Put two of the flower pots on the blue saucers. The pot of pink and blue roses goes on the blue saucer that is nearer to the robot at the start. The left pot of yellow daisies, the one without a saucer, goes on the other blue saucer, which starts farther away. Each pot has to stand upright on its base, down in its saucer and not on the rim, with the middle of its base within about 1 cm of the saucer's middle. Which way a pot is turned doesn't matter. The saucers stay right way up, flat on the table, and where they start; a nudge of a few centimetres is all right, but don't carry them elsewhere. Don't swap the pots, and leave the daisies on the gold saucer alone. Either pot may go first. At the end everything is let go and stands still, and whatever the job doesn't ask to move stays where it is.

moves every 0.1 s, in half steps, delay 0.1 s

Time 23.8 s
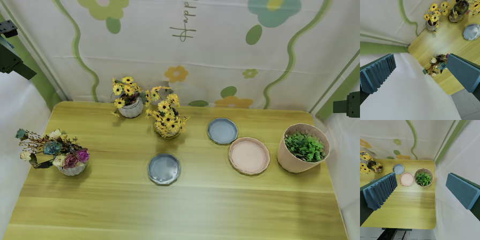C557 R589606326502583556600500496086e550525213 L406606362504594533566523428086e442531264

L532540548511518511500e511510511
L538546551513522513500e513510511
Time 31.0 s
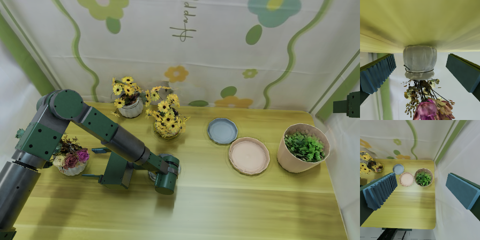C557 R589606326502583556600500496086e550525213 L422697337408535516483500401086e436609332

L474502506e465510515
L476502504e465512515
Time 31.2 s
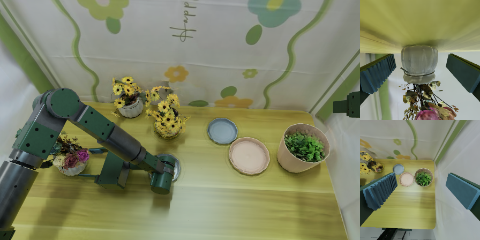C557 R589606326502583556600500496086e550525213 L419697338408534516483500401086e433609333

L476506504
L476506506
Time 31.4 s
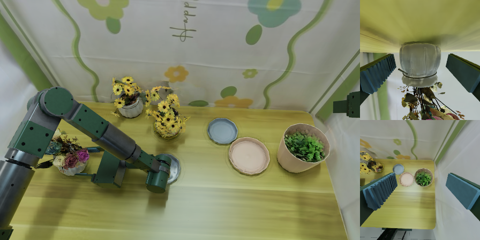C557 R589606326502583556600500496086e550525213 L416697339408534516483500401086e430610335

L472506504
L484502501
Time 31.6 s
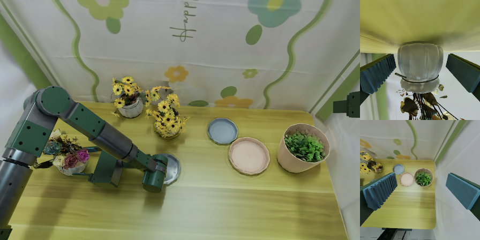C557 R589606326502583556600500496086e550525213 L413698339408535516483500401086e428610335

L490502503
L486504503
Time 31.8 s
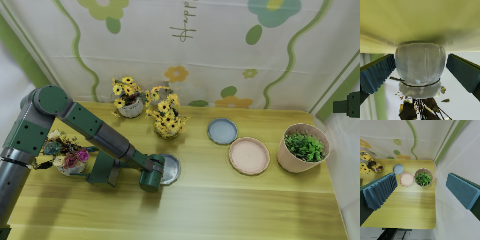C557 R589606326502583556600500496086e550525213 L412698339408535516483500401086e426610336

L488502501
L494500500
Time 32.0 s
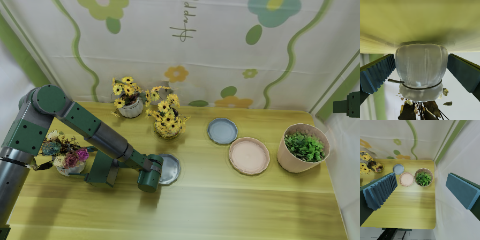C557 R589606326502583556600500496086e550525213 L410698339408535516483500401086e425610336

L498500502498500500483
L500500500498500500483
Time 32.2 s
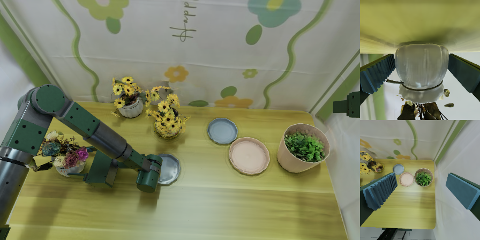C557 R589606326502583556600500496086e550525213 L410698339408535516483499401086e425610336

L500500500500500500484
L500500500500500500484
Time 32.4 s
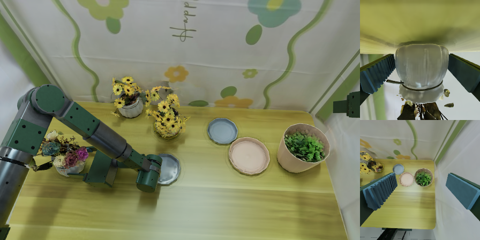C557 R589606326502583556600500496086e550525213 L410698339408535516483499401086e425609336

L500500500500500500484
L500492500
L500486500
L496454500500514500490
L494424500500526500490
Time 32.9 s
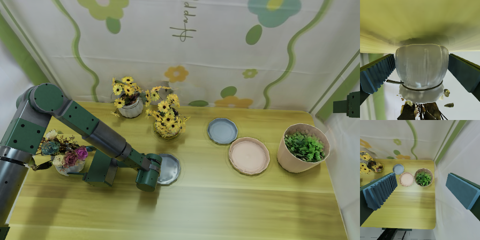C557 R589606326502583556600500496086e550525213 L410696339408535518481499402086e424607336

L494416504502528500490
L494416504502530500490
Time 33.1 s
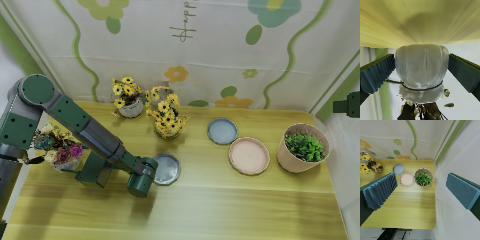C557 R589606326502583556600500496086e550525213 L409687339410535527471498404086e423599335

L494416502500530500490
L494416502500528500490
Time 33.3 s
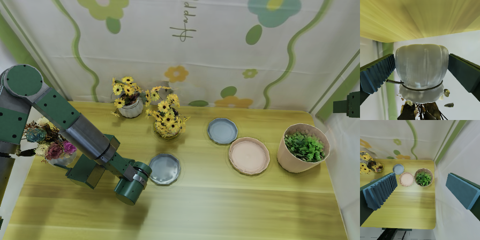C557 R589606326502583556600500496086e550525213 L408678339414535537460499408086e421591334

L494416502502528500490
L496416502502530500490
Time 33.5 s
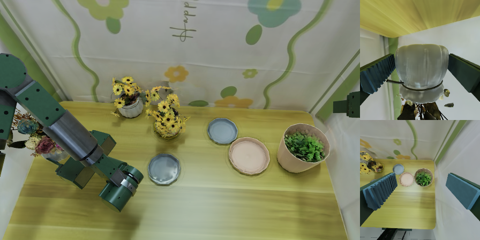C557 R589606326502583556600500496086e550525213 L408669339419535546450499413086e418583331

L494414500500530500490
L494414500502528500490
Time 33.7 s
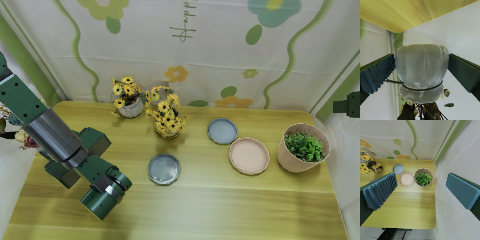C557 R589606326502583556600500496086e550525213 L407661340425536555440499420086e414574329

L498452502502516500490e480452475
L500488502e499484490
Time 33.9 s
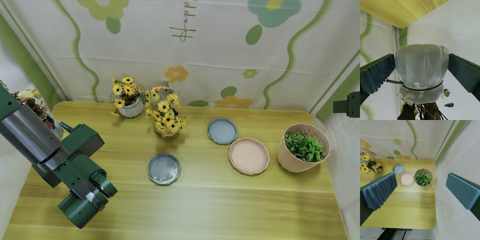C557 R589606326502583556600500496086e550525213 L407653340430535562433499425086e410568326

hold
hold
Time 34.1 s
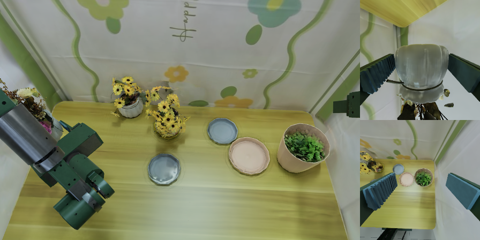C557 R589606326502583556600500496086e550525213 L407652340431536563433499426086e410566325

hold
L500500502e502500500
L500500506502502500490e502502502
L505500514504504500490e502504502
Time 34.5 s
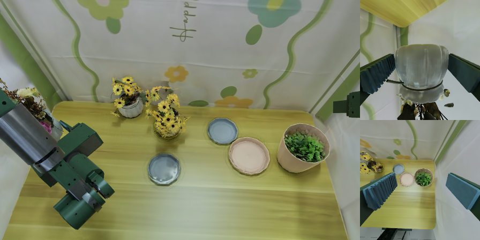C557 R589606326502583556600500496086e550525213 L407652340431535563432499426085e410566325

L508500521506506502490e504504502
L510500527506510502490e504506504
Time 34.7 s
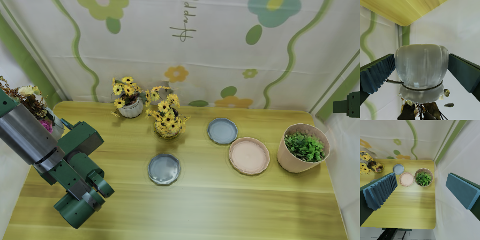C557 R589606326502583556600500496086e550525213 L408652342432534565431501428085e410566325

L513500533508512501490e502506504
L515500537510514501490e506508504
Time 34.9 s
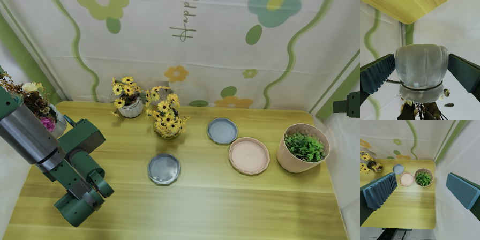C557 R589606326502583556600500496086e550525213 L409652346435532569428503430085e410567325

L519500541510516501490e506508504
L521500542510518501490e504508504
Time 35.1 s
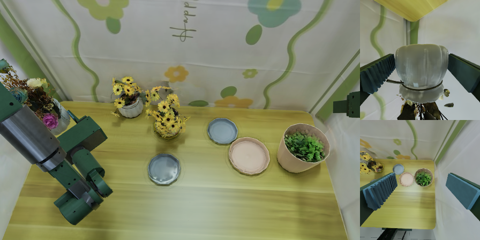C557 R589606326502583556600500496086e550525213 L411652350438528573424505435085e411568325

L523498544510520503490e506510506
L528498546512522503490e506512506
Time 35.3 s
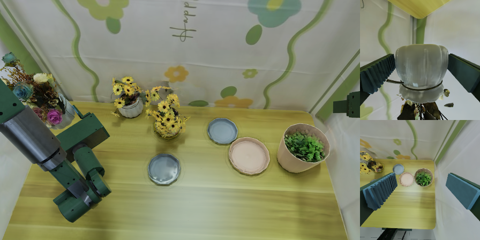C557 R589606326502583556600500496086e550525213 L413651355444525579420507441085e411568326

L531500544512524503490e509512507
L535500541510526503490e507512508
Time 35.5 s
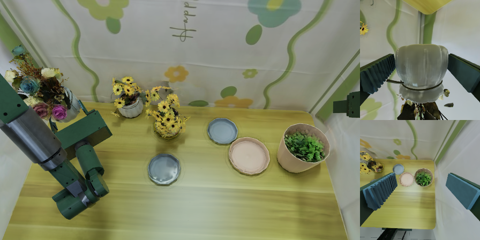C557 R589606326502583556600500496086e550525213 L416651360451520585415509448085e412570327

L537500539510528503490e507512508
L541502535510528505490e509516507
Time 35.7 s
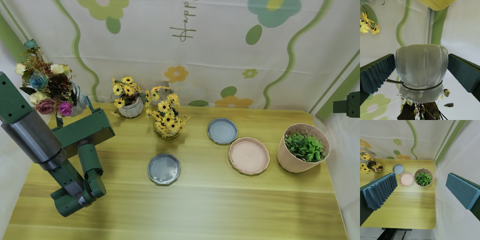C557 R589606326502583556600500496086e550525213 L420651365460516590410510458085e413571327

L545504531510530505490e509516507
L546506527508532505490e507516508
